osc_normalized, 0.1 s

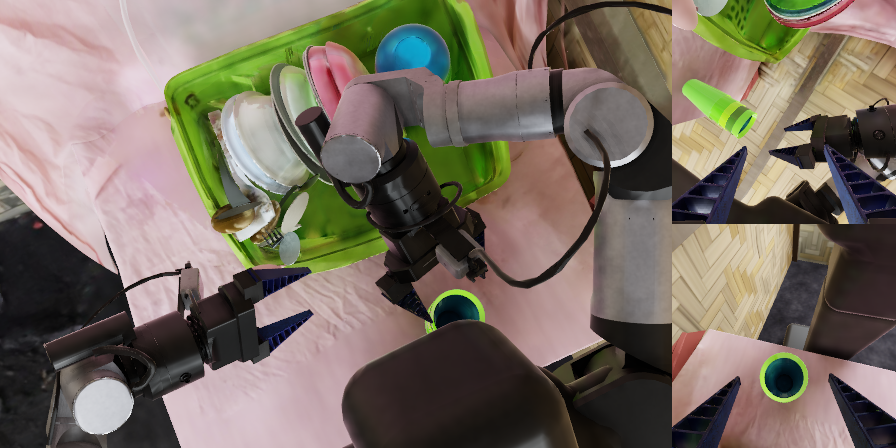R 188 -151 272, -75 -17 -64, -23 97 1, 90. L 276 24 281, 5 -95 -31, 52 -24 82, 78. Camera 134 48 1278, 20 -10 -97, -44 -90 0

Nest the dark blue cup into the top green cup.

[0.015, 0.003, 0.029, -0.006, -0.001, 0.000, -0.74, 0.000, 0.000, 0.000, 0.000, 0.000, 0.000, -0.52]
